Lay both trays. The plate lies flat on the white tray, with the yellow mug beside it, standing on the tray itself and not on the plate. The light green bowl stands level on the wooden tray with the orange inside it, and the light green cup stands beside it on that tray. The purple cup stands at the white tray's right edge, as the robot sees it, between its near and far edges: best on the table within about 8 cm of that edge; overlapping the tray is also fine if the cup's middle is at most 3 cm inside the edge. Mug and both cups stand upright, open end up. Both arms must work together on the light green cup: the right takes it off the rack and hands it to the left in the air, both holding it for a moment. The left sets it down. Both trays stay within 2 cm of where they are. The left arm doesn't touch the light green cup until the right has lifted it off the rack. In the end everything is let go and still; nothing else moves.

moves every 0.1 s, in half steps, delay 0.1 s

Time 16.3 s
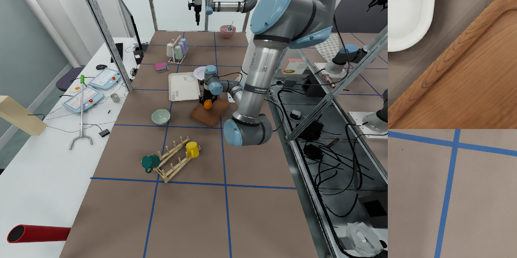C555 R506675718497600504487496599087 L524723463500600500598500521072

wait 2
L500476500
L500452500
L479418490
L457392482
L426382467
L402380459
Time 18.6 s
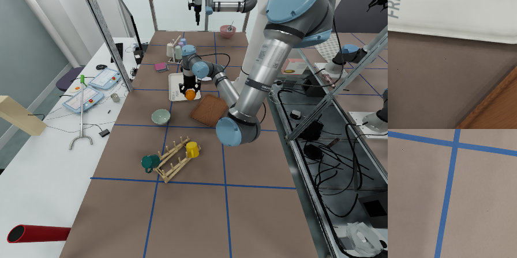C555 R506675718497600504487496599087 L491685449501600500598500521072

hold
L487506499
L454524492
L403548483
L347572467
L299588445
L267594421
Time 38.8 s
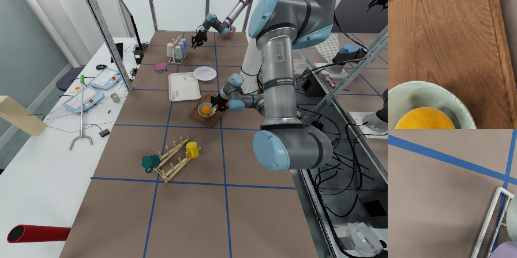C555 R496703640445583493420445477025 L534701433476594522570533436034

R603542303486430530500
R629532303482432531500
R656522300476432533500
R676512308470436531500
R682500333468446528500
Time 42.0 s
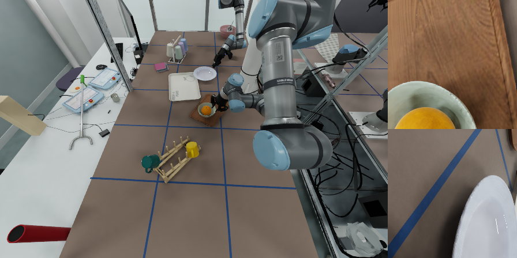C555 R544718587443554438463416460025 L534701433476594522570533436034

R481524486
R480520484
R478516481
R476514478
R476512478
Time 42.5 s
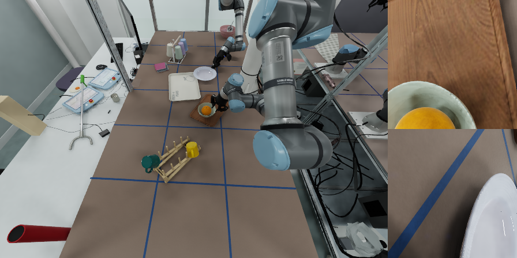C555 R541721584443554438463416460025 L534701433476594522570533436034

R475512476
R479508483
R485506488
R490504495500502500474
R494502499500502500474
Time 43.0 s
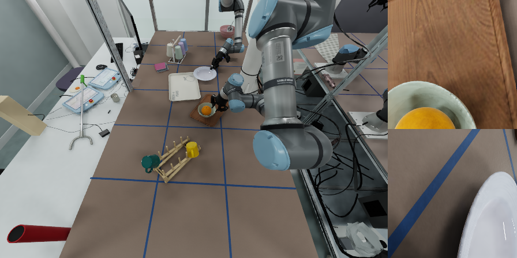C555 R538722581443554438463416460025 L534701433476594522570533436034

R496502501500502500474
hold
R498500501500500500485
R498500501500500500490
R497484499502500499490
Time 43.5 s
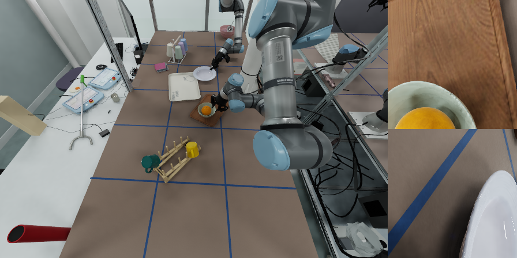C555 R538722581443554438463416461010 L534701433476594522570533436034

R495470496502500499490
R492442491
R490422488
R482392480
R478368474500498500492
R457360449500498500493
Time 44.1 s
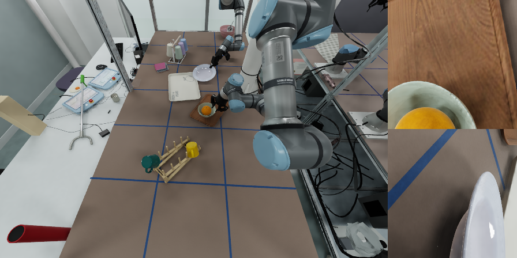C555 R536712579443555439463416460006 L534701433476594522570533436034

R438360428500498500494
R423366407500500500495
R435398423
R430400415
R438414423
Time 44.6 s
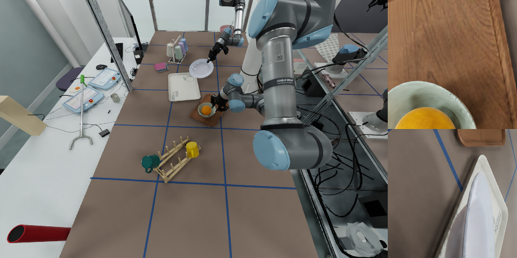C555 R526693568443555439463417460005 L534701433476594522570533436034

R441422429
R458442446
R473460465
R486476478
R495486489
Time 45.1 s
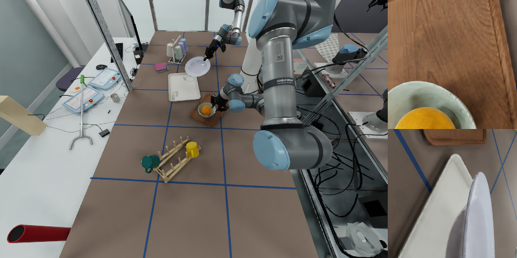C555 R519685560443555439462417460005 L534701433476594522570533436034

R498492494
R499494496
R501496497
hold
hold
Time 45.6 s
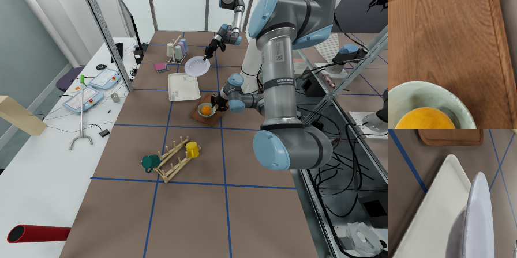C555 R519684559443555439462416460005 L534701433476594522570533436034

hold
R495510492
R476536470
R448572439500504500495
R417604402500508500495
R385624365500510500495
R362626340500512500495
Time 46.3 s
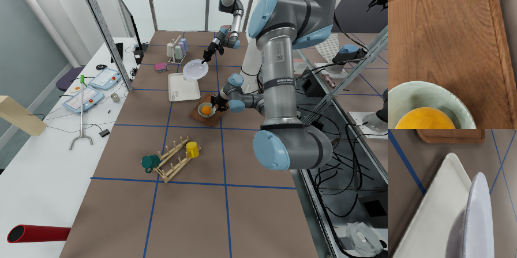C555 R512692551442554439462416461005 L534701433476594522570533436034

R351614327500512500495
R357590336500512500495
R382564367500510500495
R418540411500508500495
R449524447
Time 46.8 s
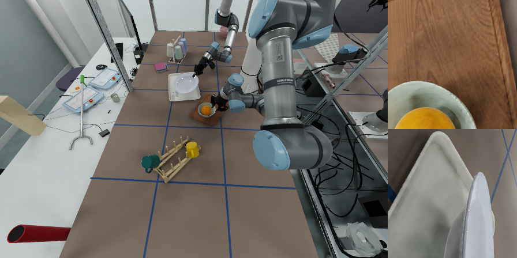C555 R493706528439554443460416463005 L534701433476594522570533436034

R474512474
R488508489
R493506497
R497504499
R497504502
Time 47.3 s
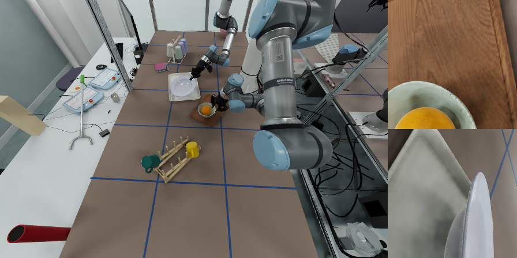C555 R490708524438554443460416464005 L534701433476594522570533436034

R498502501
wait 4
R502506499
R504514495
R504522495
R506528491
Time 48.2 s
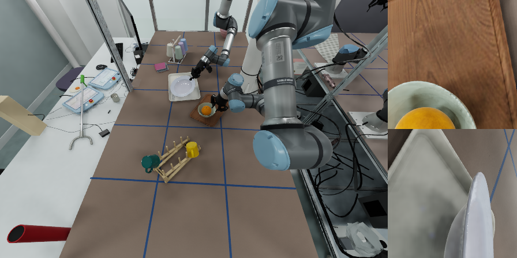C555 R489709525438554444459416464005 L534701433476594522570533436034

R507532493
R508532497
R507532500
R507532503
R508534505
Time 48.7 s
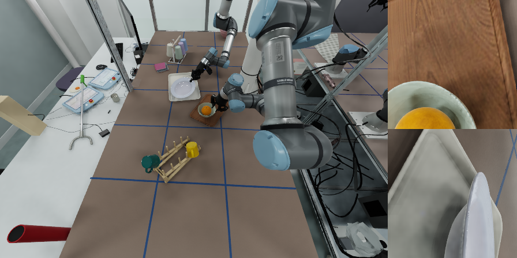C555 R490713524437554444460416464005 L534701433476594522570533436034

R509536506
R510538508
R508538509
R508538509
R507536507
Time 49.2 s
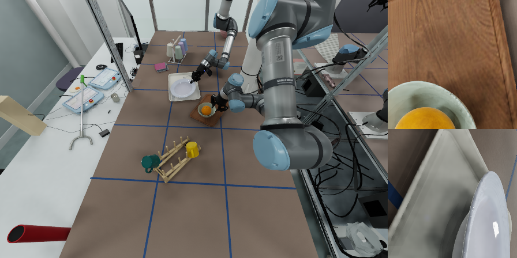C555 R490718525437554444460416464008 L534701433476594522570533436034

R506530506
R507522503
R507516503502498499519
R506510501502498499519
R506508501502498499519
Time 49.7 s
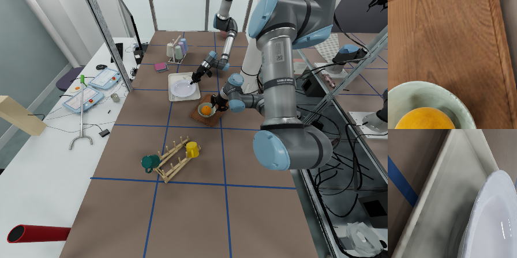C555 R490720526437554443460416464009 L534701433476594522570533436034

R506508501502498499519
R514494510502500499513
R524486518
R537470531
R548454540
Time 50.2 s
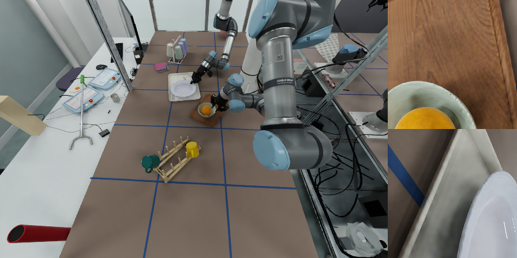C555 R492720528438555444459416463028 L534701433476594522570533436034

R548422540
R545396540
R534366530496512493500
R524344522492524488500
R514328515489536483500
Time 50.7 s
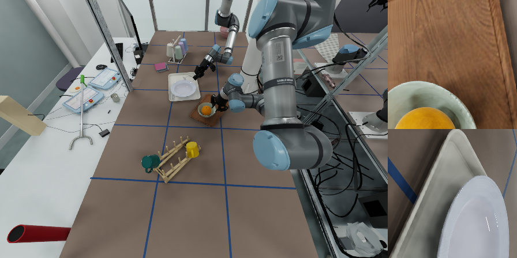C555 R498706533437555445457417465028 L534701433476594522570533436034

R508320509486546478500
R504360507489538483500
R503358505488540482500
R503354505487542480500
R502364503488540482500
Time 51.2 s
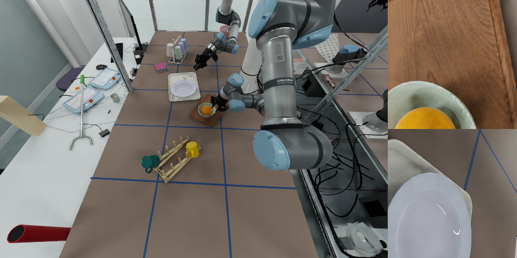C555 R499683534433559455444420480028 L534701433476594522570533436034

R502376503489536483500
R501408502491526489540
R501440502493518493540
R500464500495510496540
R500480500496506498540
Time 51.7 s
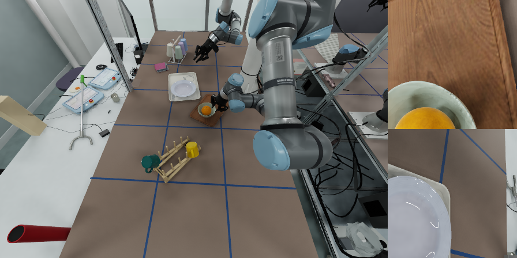C555 R499669534431562463436423493039 L534701433476594522570533436034

R499488498499502498532
R499492498500502500517
R497494499
hold
hold
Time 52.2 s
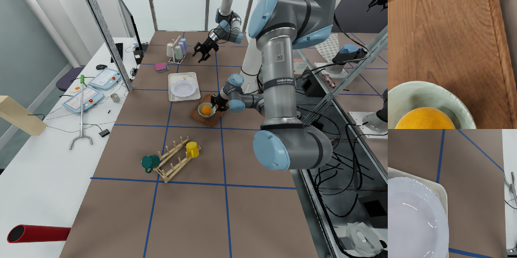C555 R499668534430562463436424494071 L534701433476594522570533436034

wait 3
R498506504
R490514511498504494500
R476526525497510488500
R460542545495520477500
R443558571494532468500
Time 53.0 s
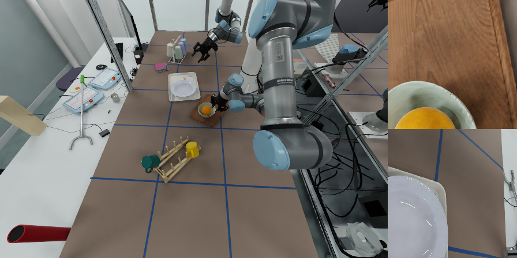C555 R497669536431563464434425496071 L534701433476594522570533436034

R427570596493544459500
R415578622492556451500
R408580648490570444500
R406576674488582441500
R407570694484596439500
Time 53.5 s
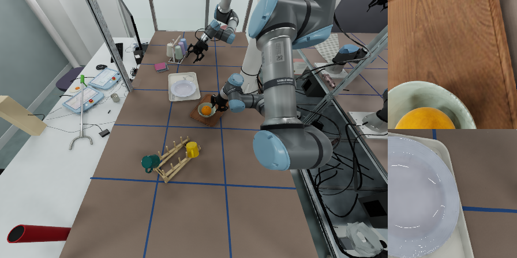C555 R485680552440577478420443519071 L534701433476594522570533436034

R412558713481610438500
R423546725478620438500
R435530729477630439500
R450512726476636442500
R463496718474640445500
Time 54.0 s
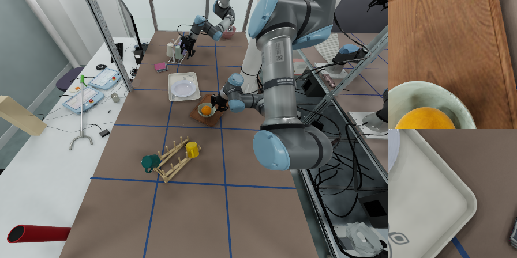C555 R473687585462592499433473569071 L534701433476594522570533436034

R475482703474640450500
R483470683475636454500
R493462660475628459500
R496458636479618464500
R499458611480602470500
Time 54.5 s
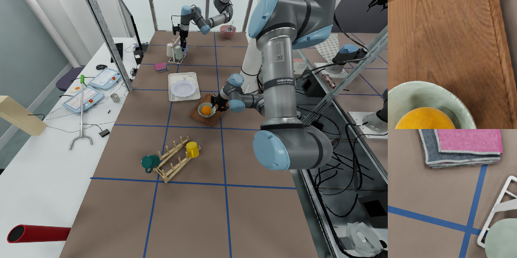C555 R470684613488599505490494599071 L534701433476594522570533436034

R500462584484584475500
R501472559488562482500
R501482538492540488500
R501490521496522493500
R501494509498512497500
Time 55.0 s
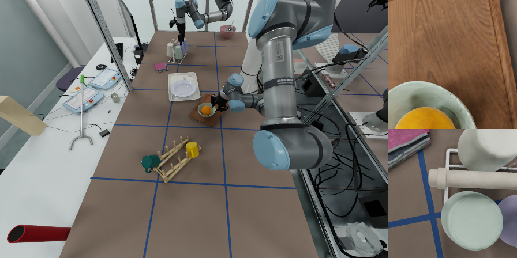C555 R469679624499600500525500597071 L534701433476594522570533436034

R501498504
hold
hold
hold
hold
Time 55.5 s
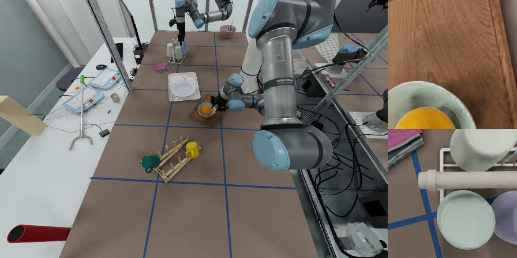C555 R470679624500600500527500596071 L534701433476594522570533436034

hold
R495506503
R489512505
R484518508
R479522509
R476526511
R475526509
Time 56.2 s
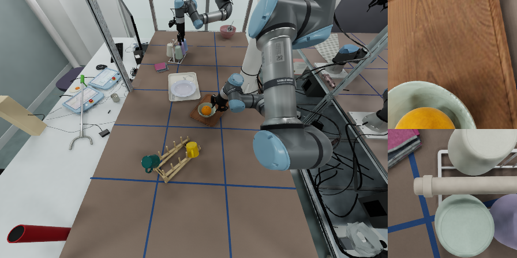C555 R468681625500600500528500596071 L534701433476594522570533436034

R473528510
R473528510
R474528512
R474528512498500501500
R474528512
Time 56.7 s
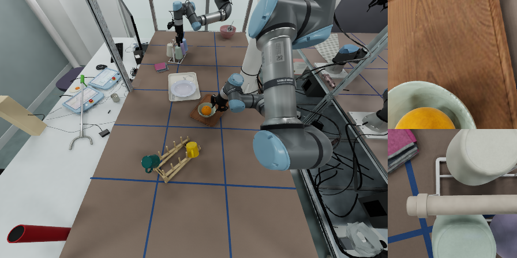C555 R464686627500600500528500596071 L534701433476594522570533436034

R474528512
R476530511
R475530509
R478532507
R480534506
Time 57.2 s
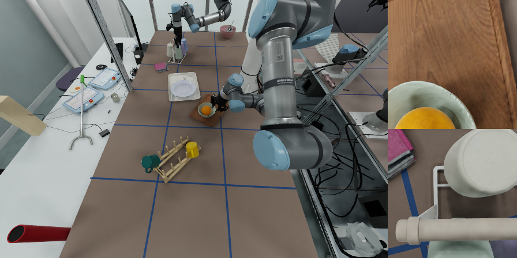C555 R460690629500600499528501596071 L534701433476594522570533436034

R483536504
R487538502
R488538500
R491538501
R493530500
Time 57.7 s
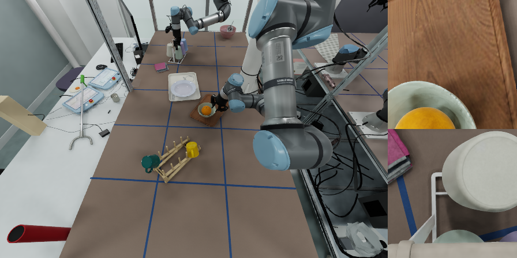C555 R458695630500600499528501596071 L534701433476594522570533436034

R494520499
R499512498500500500460
R499508498500500500460
R501506497500500500460
R501504497
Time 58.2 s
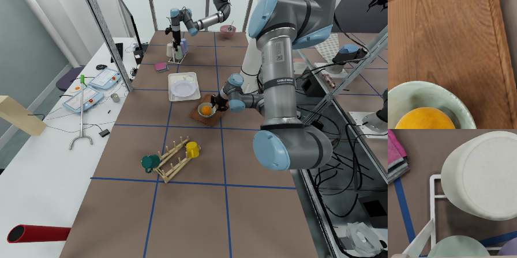C555 R457697630500600499529501596063 L534701433476594522570533436034

R501504497500500500460
R502502496500500500460
R503488498500500500460
R503476498
R503450498
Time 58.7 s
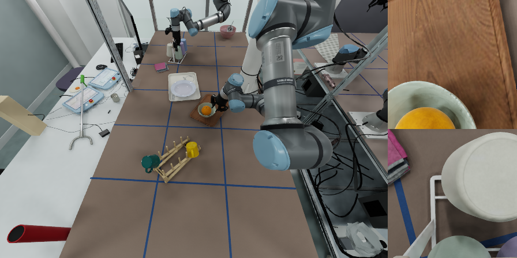C555 R457697630500600499529501596063 L534701433476594522570533436034

R502426499
R498392501
R498366501
R498346501
R500332500
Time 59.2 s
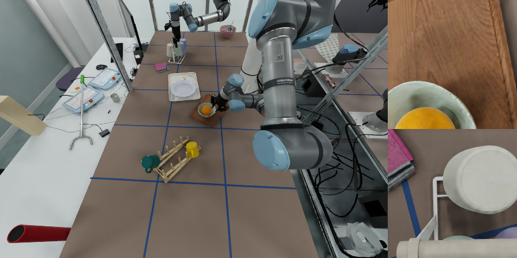C555 R457684630500600499529501596063 L534701433476594522570533436034

R506334487496496505490
R512338471494492509490
R516364456490488514490
R522390445489484517490
R516426456490488514490
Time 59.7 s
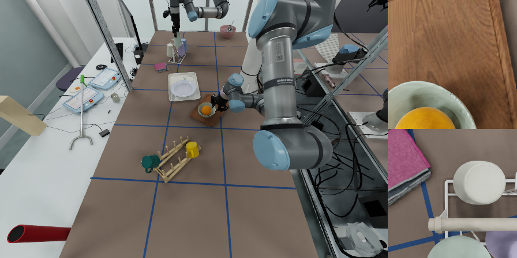C555 R458661626496600496525505597063 L534701433476594522570533436034

R514454470492490510490
R509474485496494505490
R506486494
R503492498
R501496502
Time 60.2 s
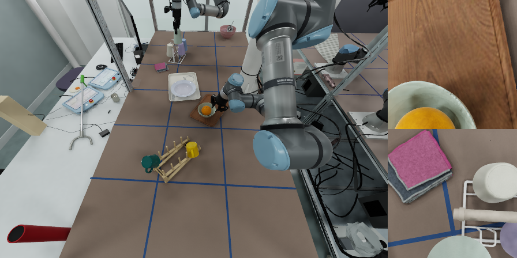C555 R460655622492599493521508597063 L534701433476594522570533436034

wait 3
R499502498
R495502492499496503490
R488504482497492507490
R479506468497486509490
R472512454494480513490
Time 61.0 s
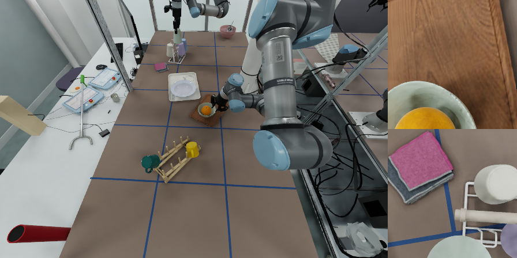C555 R459655621491599492519509598063 L534701433476594522570533436034

R467514438492474517490
R460514421491468523490
R456514404489462527490
R454514389488456529490
R455512376486452533490
